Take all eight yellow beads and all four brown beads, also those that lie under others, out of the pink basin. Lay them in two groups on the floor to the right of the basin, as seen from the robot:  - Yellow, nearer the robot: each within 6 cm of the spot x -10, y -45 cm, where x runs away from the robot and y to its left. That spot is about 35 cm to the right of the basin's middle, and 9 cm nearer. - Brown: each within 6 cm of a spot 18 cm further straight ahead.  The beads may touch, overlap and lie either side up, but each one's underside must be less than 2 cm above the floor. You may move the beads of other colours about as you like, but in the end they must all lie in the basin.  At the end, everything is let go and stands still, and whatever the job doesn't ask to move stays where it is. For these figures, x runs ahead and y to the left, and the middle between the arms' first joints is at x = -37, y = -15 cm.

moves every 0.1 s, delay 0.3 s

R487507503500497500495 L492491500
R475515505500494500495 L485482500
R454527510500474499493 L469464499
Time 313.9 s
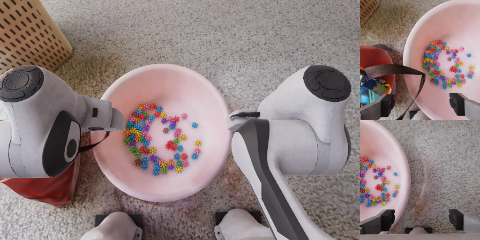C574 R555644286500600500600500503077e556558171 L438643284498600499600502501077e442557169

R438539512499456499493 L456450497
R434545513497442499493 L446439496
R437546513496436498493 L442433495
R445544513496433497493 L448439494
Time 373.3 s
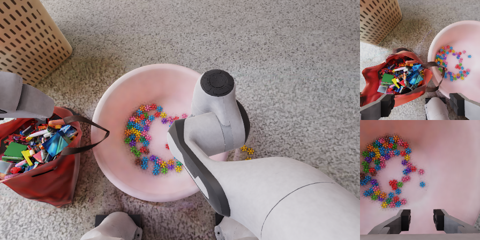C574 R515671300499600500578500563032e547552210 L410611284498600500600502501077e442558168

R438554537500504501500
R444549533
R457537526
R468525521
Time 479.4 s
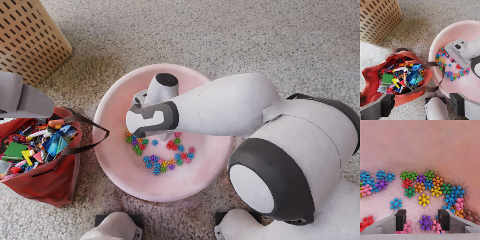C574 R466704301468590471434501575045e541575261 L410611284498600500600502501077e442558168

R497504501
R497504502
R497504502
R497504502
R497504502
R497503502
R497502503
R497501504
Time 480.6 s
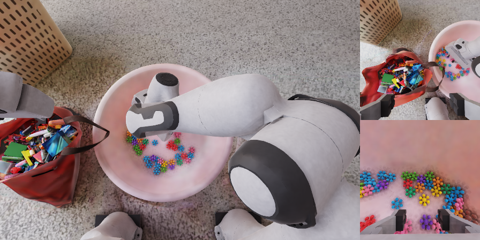C574 R466704301468590471434501575045e542574260 L410611284498600500600502501077e442558168

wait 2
R498508499495500506495
R494516498490500512495
R491524496490500512495
R488530494491500509500
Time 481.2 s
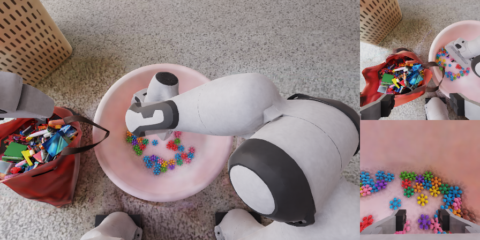C574 R465704301467590471434500575042e542575261 L410611284498600500600502501077e442558168

R487527494494500505500
R486521493497500503500
R488513494
R490508496
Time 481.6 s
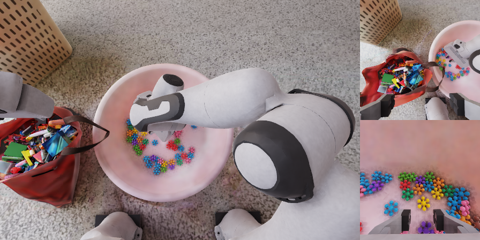C574 R464712300459583463434500575034e545582268 L410611284498600500600502501077e442558168

R493504497
R494503498
R495501498
R496501499
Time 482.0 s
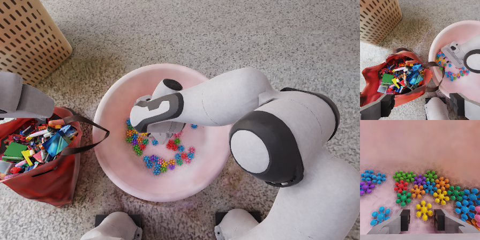C574 R462715298457582462434500575034e545586271 L410611284498600500600502501077e442558168

R497501499
R497501499
R498501499
R498501499
R498501500
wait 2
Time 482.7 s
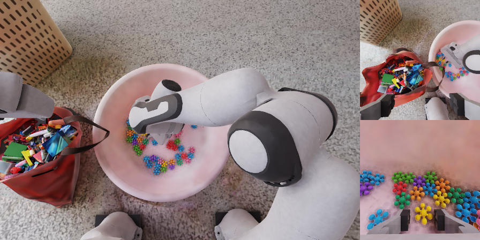C574 R461716298457582462434500575034e544587271 L410611284498600500600502501077e442558168

hold
hold
hold
hold
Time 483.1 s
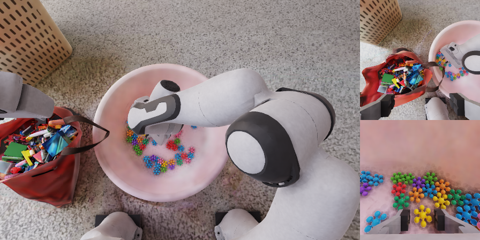C574 R460716298458583463433499574034e543587271 L410611284498600500600502501077e442558168

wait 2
R500501499
R500503499
R500503499499500500495
R500503499499500500495
R499502500499500500493
R499502500499500500493
R500493501500500500493
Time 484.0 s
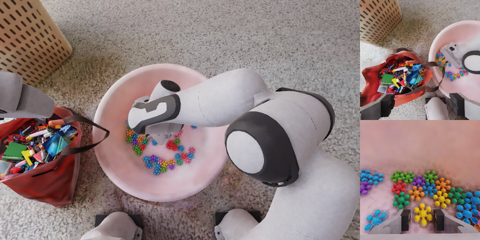C574 R460716298458583463433500575029e543587271 L410611284498600500600502501077e442558168

R502485502500500500493
R511472507501500498495
R521460512502500497495
R542445505505503492506
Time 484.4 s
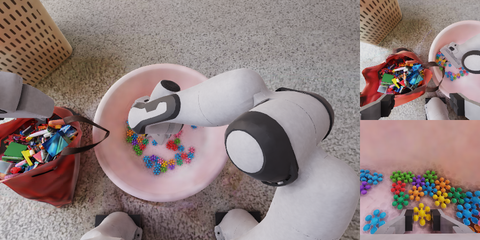C574 R460716298458583463433500575024e543587271 L410611284498600500600502501077e442558168

R562435496509506487500
R579434479514513480500
R589436464517519474500
R595441455518526471500
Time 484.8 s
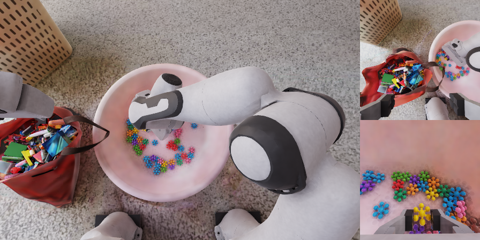C574 R463709303458584466435498576024e544581266 L410611284498600500600502501077e442558168

R597444452518530470500
R599447453514532472500
R599449455511533475500
R598451456506531479500
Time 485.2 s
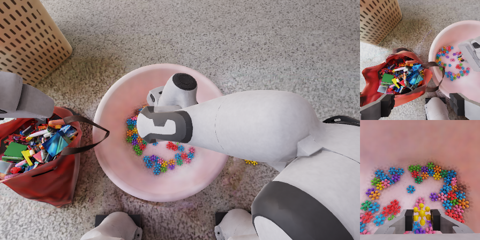C574 R483693299472595484451500587024e545562243 L410611284498600500600502501077e442558168

R597452456503530482500
R585459461501524487500
R573466466501518491500
R551481474501512494500
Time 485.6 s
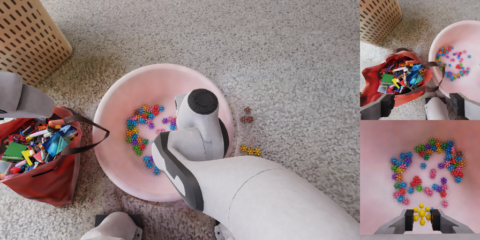C574 R507679290490600498480500598024e543552209 L410611284498600500600502501077e442558168

R534493480500507495500
R521501485499504496500
R516505488499503497500
R514505489499503497500
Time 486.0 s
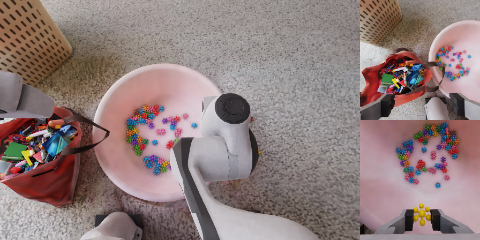C574 R524667284497600501497499600024e543554185 L410611284498600500600502501077e442558168

R514505490499503497500
R513504491499502497500
R510501494
R506499496
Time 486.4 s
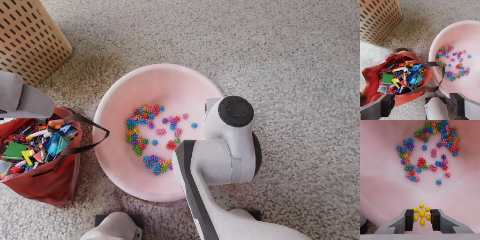C574 R525668283498600500498500600024e543555182 L410611284498600500600502501077e442558168

R502497498
R500498499
hold
hold
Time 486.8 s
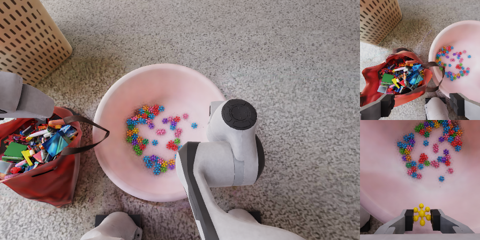C574 R528669281500600499500501600024e542555181 L410611284498600500600502501077e442558168

hold
hold
hold
hold
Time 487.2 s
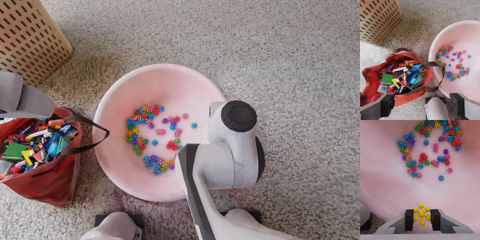C574 R528668280501600500499500600024e541556179 L410611284498600500600502501077e442558168

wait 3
R510492498499501502500
R521482496498501504500
R546483494497504507500
R567485493497505509500
R577507493497507509500
R579529492496509509500
R564555489494509506500
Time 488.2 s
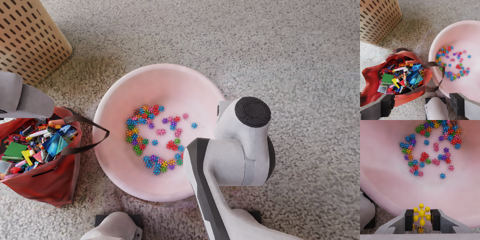C574 R537665280495600496504504600024e542556179 L410611284498600500600502501077e442558168

R550573490493509503500
R533588490492508499500
R523595490491507497500
R514589491492504495500
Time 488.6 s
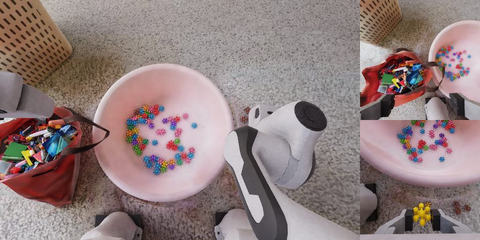C574 R556672277487599494514507599024e544555184 L410611284498600500600502501077e442558168

R508581493493502493500
R502565497496501494500
R499551500498501496500
R500536504
